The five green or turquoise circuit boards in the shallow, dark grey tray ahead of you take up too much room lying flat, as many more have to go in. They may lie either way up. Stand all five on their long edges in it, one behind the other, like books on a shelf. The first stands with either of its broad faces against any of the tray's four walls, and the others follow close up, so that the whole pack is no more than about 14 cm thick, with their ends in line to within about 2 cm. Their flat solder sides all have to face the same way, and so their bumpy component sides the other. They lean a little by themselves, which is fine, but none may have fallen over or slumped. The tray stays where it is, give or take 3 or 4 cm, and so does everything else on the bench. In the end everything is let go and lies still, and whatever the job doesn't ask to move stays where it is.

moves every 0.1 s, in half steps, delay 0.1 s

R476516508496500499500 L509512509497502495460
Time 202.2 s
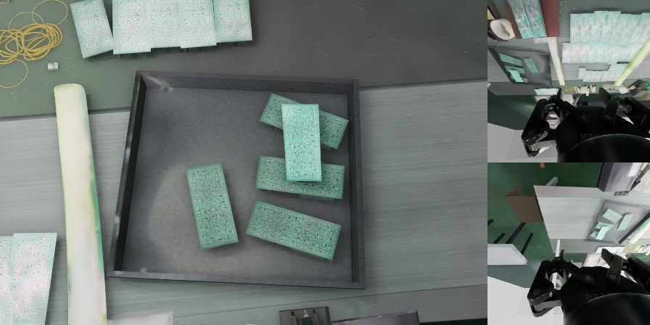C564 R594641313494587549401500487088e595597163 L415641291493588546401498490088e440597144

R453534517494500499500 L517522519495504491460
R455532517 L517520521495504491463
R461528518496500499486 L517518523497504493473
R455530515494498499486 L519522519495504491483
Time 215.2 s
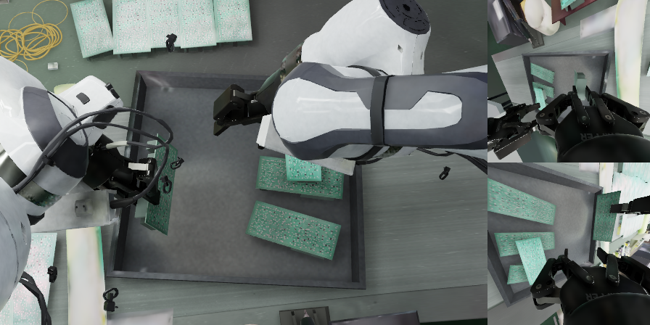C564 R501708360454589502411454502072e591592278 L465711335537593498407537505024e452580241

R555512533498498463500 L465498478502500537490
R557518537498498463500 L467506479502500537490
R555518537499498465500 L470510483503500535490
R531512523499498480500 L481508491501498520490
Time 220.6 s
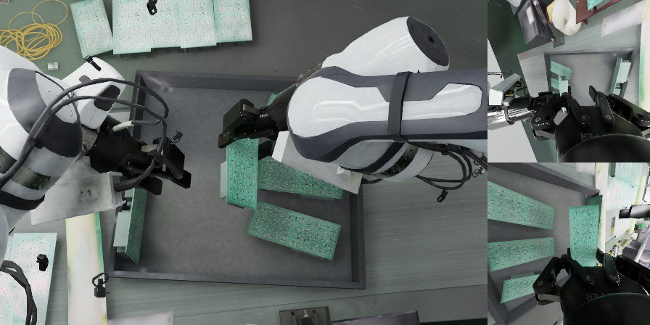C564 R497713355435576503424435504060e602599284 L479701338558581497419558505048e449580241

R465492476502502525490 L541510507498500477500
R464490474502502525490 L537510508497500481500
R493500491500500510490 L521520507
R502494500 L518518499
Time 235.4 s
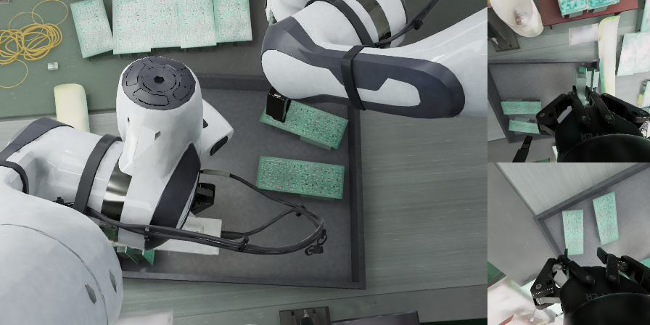C564 R519719380497600496458495409072e583607291 L472712330489599500401489505024e458579235

R502516511505496495500
R504514511505496495500
R502512511505496497500
R501508508
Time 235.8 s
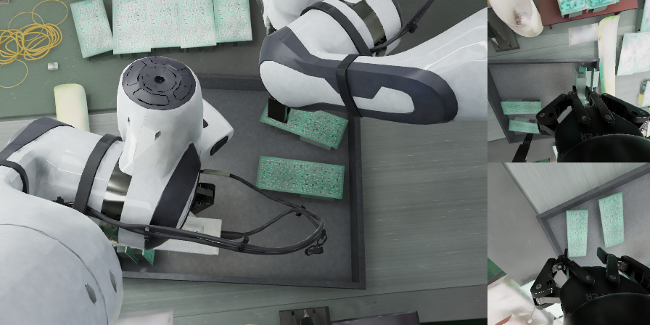C564 R520721382500600499460499408072e582608291 L472712330489599500401489505024e458579235

R501506504
R500504502
R500504502
R500504502
R500504502
hold
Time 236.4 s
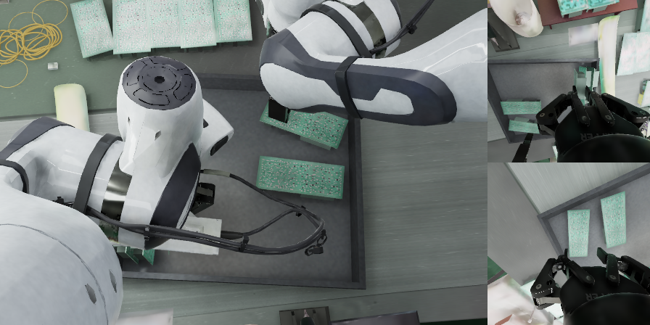C564 R520722382500600499461499408072e582608292 L472712330489599500401489505024e458579235

hold
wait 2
R500520502 L498524500
R502542502 L496548499
R500552502 L498562502
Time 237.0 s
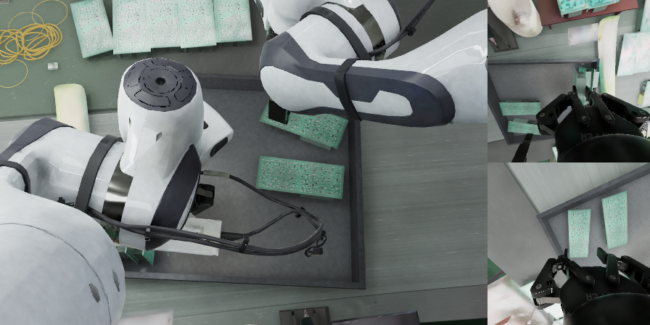C564 R520726382500600499461500408072e582610292 L472716330488599500401488505024e460580237

R500544502 L497556504
R500532502 L498538502
R500534500 L496532501
R500530500 L500522502
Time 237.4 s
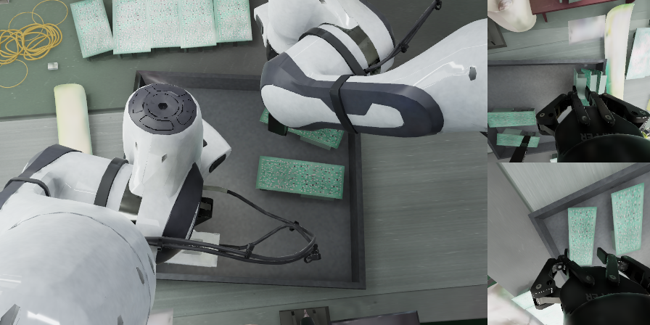C564 R520734382500600499461500408072e581614295 L471725330488599500401488505024e464584241

R500522502 L502516502
R500504502500500500460 L502506502500500498514
R500498502500500500460 L500504500500500498505
R500494500500500500460 L500502500500500498505
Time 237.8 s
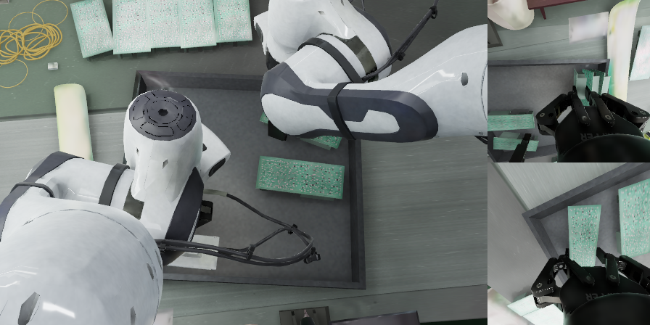C564 R520737382500600500461500408059e581616295 L471727330489599500401489505030e465585242

R500490498500500500460 L502500500
R500470498500500500460 L500488500
R500452498500500500460 L498476500
R494442489491508507490 L494460497
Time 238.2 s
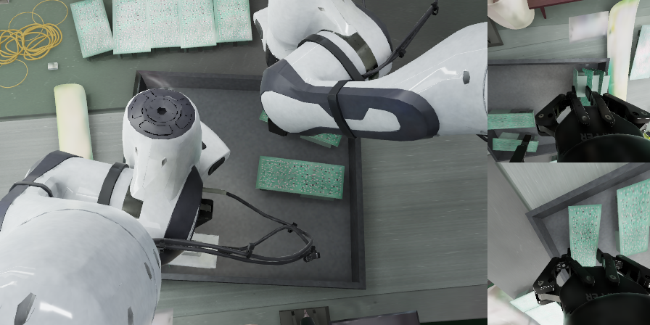C564 R520732383500600501461501408059e581614295 L471725331489599500401489505029e463583241

R489446480482516513490 L494452497
R484458475479520519490 L505452497504494488519
R478462470478520521490 L512454500506486477519
R469470463478520523490 L516460501507482467517
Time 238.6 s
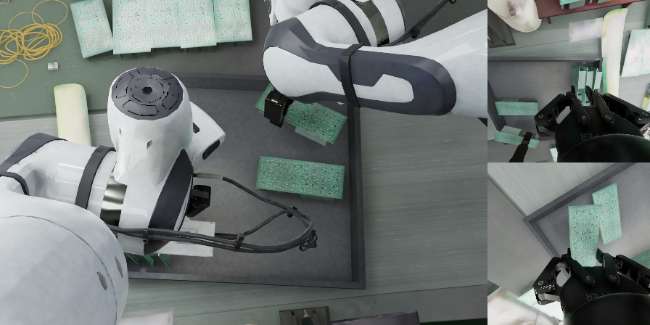C564 R516723378487598488449483416059e584611293 L472714331497600502400497500041e458579237

R469472463476522521490 L524466504505482466507
R471476463478522521490 L535472508507482467500
R470478461478522521490 L537474510507482467500
R470480461478522521490 L537476510508482465500
